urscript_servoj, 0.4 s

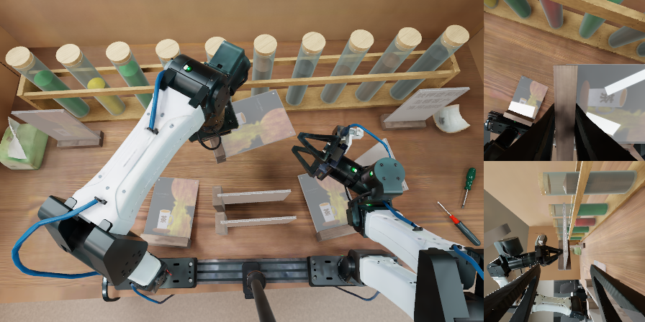R joints 1 77 11 64 -56 90, 285 -114 207, 57 82 -1, -2 0 -100, 72. L joints -32 103 102 -82 -9 -48, 318 92 227, 19 8 -98, 32 -95 -1, 23. Camera 62 27 786, 31 -1 -95, -2 -100 0
servoj([0.0091, 1.3434, 0.1969, 1.1228, -0.9705, 1.5757]) # right
rq_move(59) # right
servoj([-0.5584, 1.7972, 1.7771, -1.4303, -0.1656, -0.8419]) # left
rq_move(193) # left

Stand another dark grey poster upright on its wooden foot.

servoj([0.1395, 1.4732, 0.2567, 1.2247, -0.8456, 1.5923]) # right
rq_move(255) # left
